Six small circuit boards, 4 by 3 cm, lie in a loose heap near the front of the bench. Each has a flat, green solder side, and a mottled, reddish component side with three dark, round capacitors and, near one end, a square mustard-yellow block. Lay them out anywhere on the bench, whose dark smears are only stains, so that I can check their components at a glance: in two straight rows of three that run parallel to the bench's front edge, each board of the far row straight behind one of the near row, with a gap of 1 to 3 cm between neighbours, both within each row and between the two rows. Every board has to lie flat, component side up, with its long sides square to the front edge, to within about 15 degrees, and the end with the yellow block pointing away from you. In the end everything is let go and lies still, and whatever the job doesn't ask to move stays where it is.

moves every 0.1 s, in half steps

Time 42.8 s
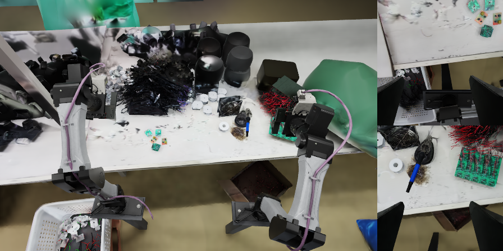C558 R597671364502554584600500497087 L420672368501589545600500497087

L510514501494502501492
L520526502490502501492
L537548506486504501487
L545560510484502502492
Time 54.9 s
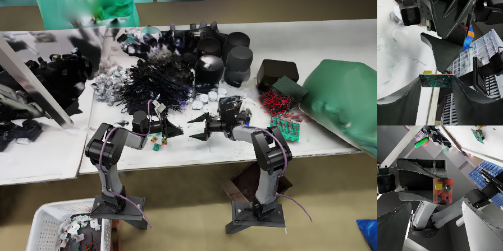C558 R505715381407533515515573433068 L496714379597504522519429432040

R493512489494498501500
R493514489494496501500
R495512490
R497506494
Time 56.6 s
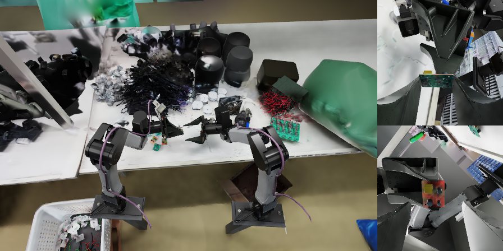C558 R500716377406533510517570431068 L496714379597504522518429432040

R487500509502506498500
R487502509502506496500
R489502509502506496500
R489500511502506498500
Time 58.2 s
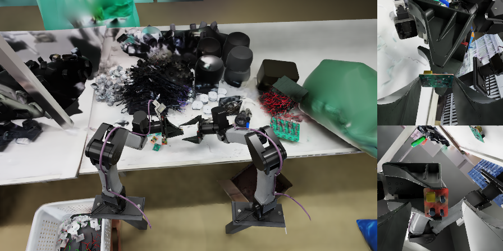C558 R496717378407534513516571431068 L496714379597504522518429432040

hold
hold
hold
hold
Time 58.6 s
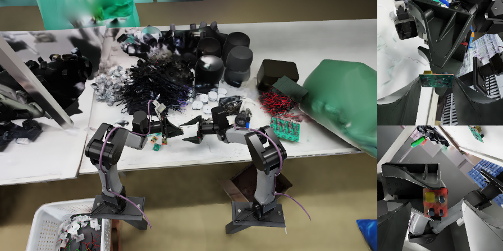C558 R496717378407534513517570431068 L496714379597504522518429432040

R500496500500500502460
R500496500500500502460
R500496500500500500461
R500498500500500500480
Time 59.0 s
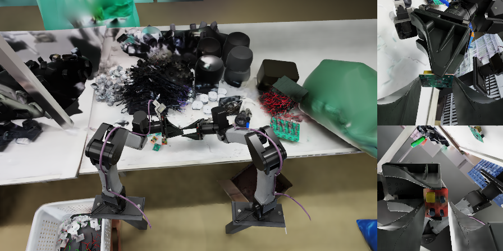C558 R496717378407534513517571431030 L496714379597504522518429432040

R500498500500500500482
R500498500500500500482
R500498500500500500482
L500500502500498500515
L500500502500498500515
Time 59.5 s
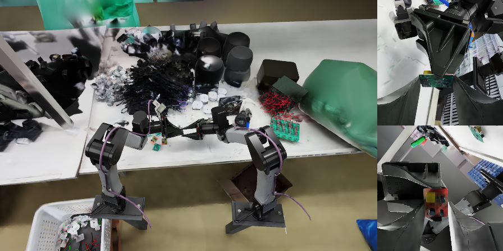C558 R496717378407534513517570431030 L496714379597504522518429432048

L500500502500498500511
hold
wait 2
R508498501 L490500497
R514498503 L480500496
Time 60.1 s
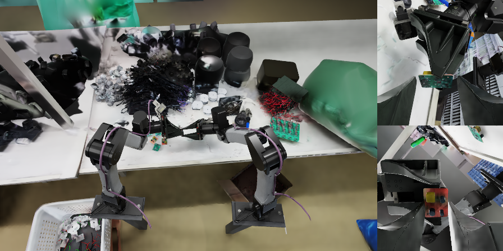C558 R496717378407535513517570431030 L496714379597504522518429432054

R522500504506498495490 L463502492498500504500
R527500505509496491490 L452502487499498506500
R529500509520490480490 L450502485498496520500
R529496513532486473490 L460502484497496532500
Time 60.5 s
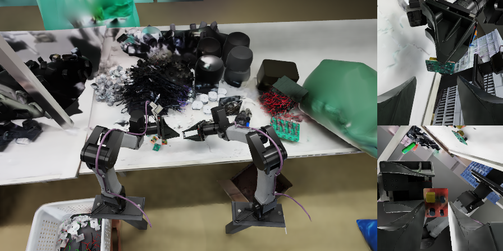C558 R499721377411545507527565429030 L491719376596516523527423442054

R528496517545482468490 L465498489508496537493
R528498521551482465490 L465490513520494540493
R532504523553482463490 L462492524522492544493
R532510523550482461490 L461496528521490546500
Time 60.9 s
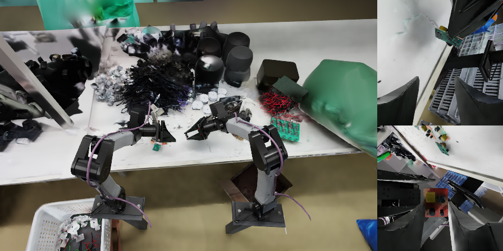C558 R502723377420560506546567442030 L486722372589540521545426450046

R532514523548482461490 L460500526519490546500
R535514525546482459490 L460502526517490547500
R532518521544480458490 L460504522513490547500
R530520519544480456490 L462504520509490547500
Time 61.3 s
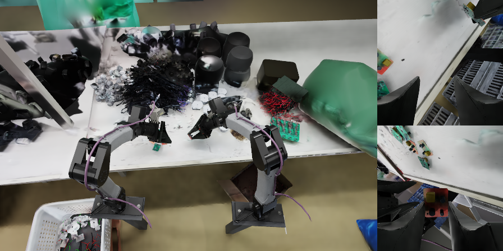C558 R507726379432573510563565457030 L480726372577559524563438453045

R528522517542480456490 L462502520507490548500
R532524517540482454490 L462502520505488550500
R534524519538482454490 L462504518503488550500
R534524521538482452490 L459510516499486550500
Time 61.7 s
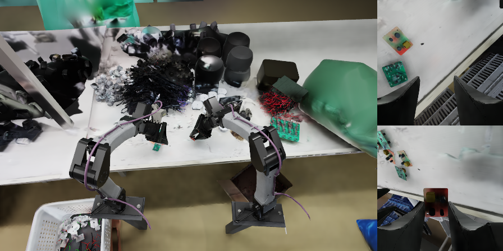C558 R510730379450585518581553477030 L474728371555580524580457458045

R534522521536482452490 L457516514497486551500
R536524519536484452490 L455522514495486551500
R538526518535484450490 L455524510493484551500
R540528518533486451490 L455522510493484551500
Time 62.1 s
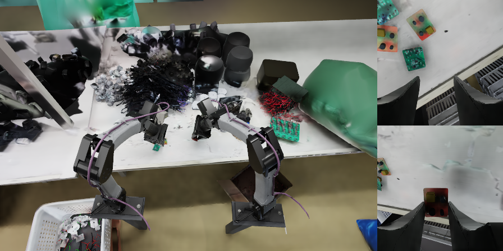C558 R513733381467590528593536493030 L468732370531593520590478462045

R542528516533486449490 L461518512493482549500
R544530516533486449490 L465514511493482549500
R544530514531486449490 L475522516497484534500
R543532512529488449490 L482530520500486524500
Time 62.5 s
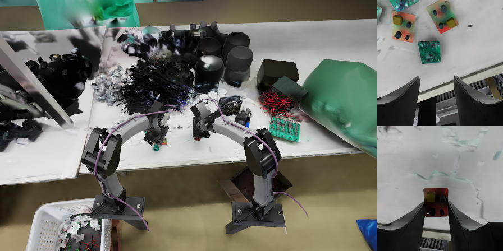C558 R515735383483590540599516507030 L464736370509598516594497466045

R539544506520492460490 L488530517501488512500
R534550503511498473490 L493524513501490506500
R532556499504502480490 L497516508500492504500
R530556495498502484490 L496516502498494504500
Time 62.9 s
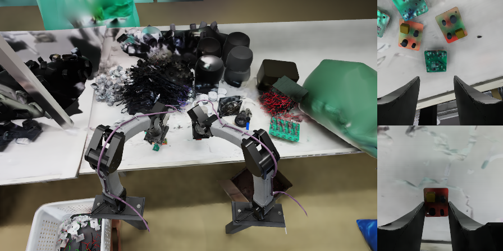C558 R517737384491587548599505511030 L464739373506598518595500468045

R523552492497502486490 L496516500498494502500
R521550490497502488490 L498512498498494502500
R519550490497502490490 L495510494496494502500
R519552490497502490490 L495510492496494502500
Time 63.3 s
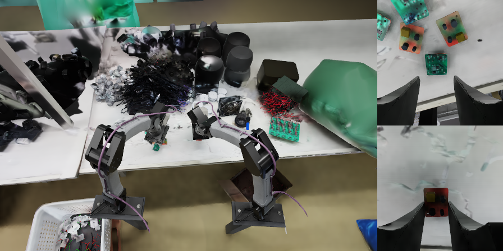C558 R517740385491587548599504511030 L464740373506598519595500469045

R519554488495502490490 L495510492496496502500
R519550488495502490490 L495510492496496502500
R519544488495502490490 L495510492496496502500
R519538488495502490490 L495510492
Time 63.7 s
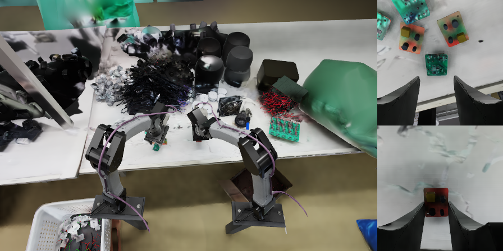C558 R517742385492587548599503511030 L464740373505598518595501470045

R519536488495502492490 L495506492
R519536488495502492490 L498504496
R519536488495502492490
R515528490497502492490
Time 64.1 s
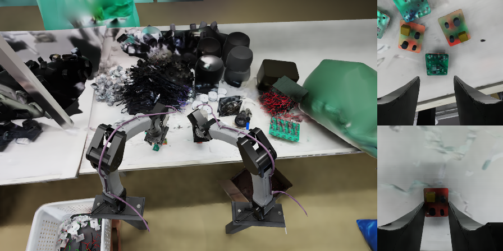C558 R519745383494588547599502510030 L463741373504598518596501471045

R510516497
R506504501
hold
hold
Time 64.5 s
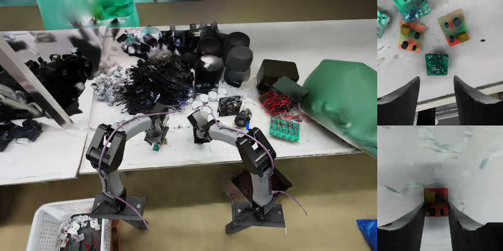C558 R520746383496588547600500510030 L463741373504598518596501471045

hold
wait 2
R498502500502500500490 L500508498498500502500
R496506500504500498490 L500514496498502504500
R498506498 L500524498
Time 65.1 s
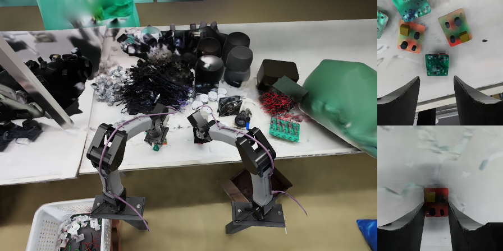C558 R520746383496588548600499510030 L463742372503599516596502470045

R498506496 L500526502
R500508498 L500524504
R500506498 L500514502
R500506498 L500512504
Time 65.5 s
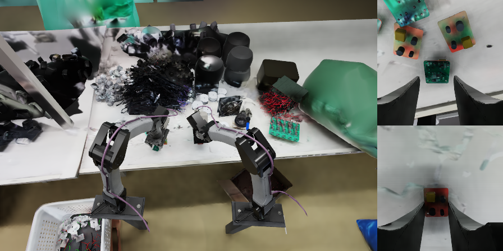C558 R520747383496587549600499510030 L463746372503599516595502470045

R500506498 L503512508
R498504498 L503512506
R498504498 L500512504
L501510506
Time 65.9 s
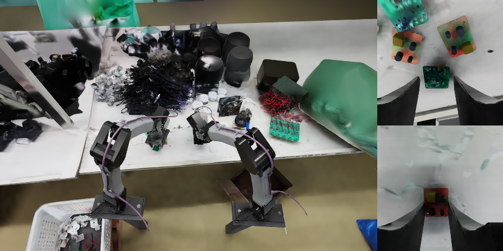C558 R520747383497588548599498510030 L463748373503599516595502470045

L501510506
L501508506
L500504504
L500502504
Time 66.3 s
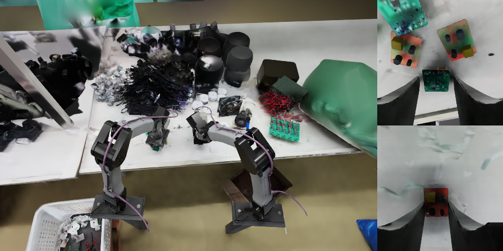C558 R520748383497588548599498510030 L463749373503599516595502470045

L500502504
L500502504
L500502504
L500502504
L500502504
L500502504
L500502504
L500502504
L500502504
L500502504
L500502504
R500498500500500500515 L500502504502500500474
R500498500500500500515 L500502504502500500474
R500498500500500500512 L496502500500500502486
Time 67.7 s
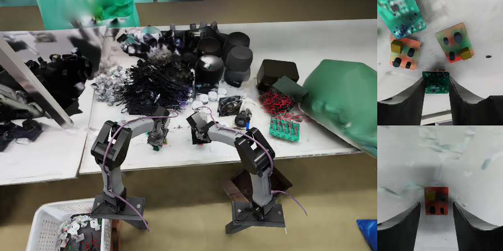C558 R520748383497588548599498510043 L464749374504598517595502470030

L496502498500500502490
L496502498500500502490
L496502498500500502490
R491476511504500504500 L501482508502500500490
R482452522507500505500 L506462518506500499490
